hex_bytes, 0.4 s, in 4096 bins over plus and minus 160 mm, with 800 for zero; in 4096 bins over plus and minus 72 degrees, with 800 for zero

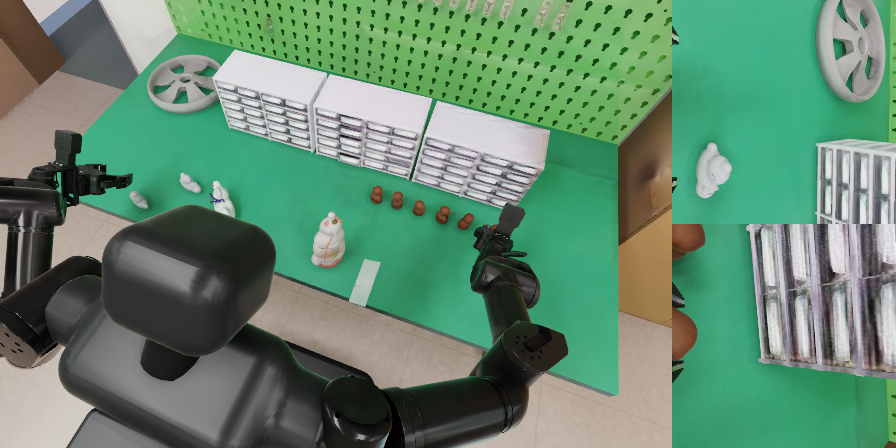R 449 971 532, 39 62 68, 87 0 -50, 34. L -601 853 655, 29 64 71, 93 -1 -37, 81. Camera 1040, 0 87 50, 100 0 0

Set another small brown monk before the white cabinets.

7AF7DF9AB7F1806811FFF8008008008008008003D1
